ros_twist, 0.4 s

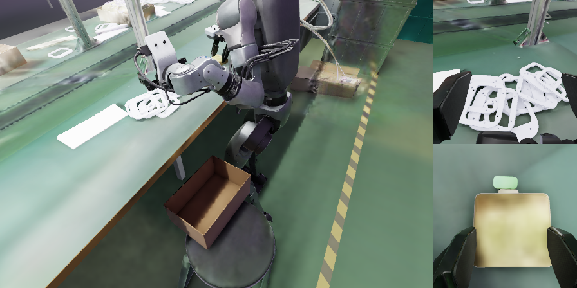R 202 -73 16, 10 43 -90, 96 -27 -2, 54. L 153 285 142, 91 -33 -26, -33 -94 4, 82. Camera -294 632 424, 41 -54 -73, -82 -57 -4

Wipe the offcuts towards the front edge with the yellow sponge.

right_twist: {linear: {x: 0.038, y: 0.064, z: 0.000}, angular: {x: 0.00, y: 0.00, z: 0.74}}
right_gripper: {position: 0.013}
left_twist: {linear: {x: 0.000, y: 0.000, z: 0.000}, angular: {x: 0.00, y: 0.00, z: 0.00}}
left_gripper: {position: 0.082}
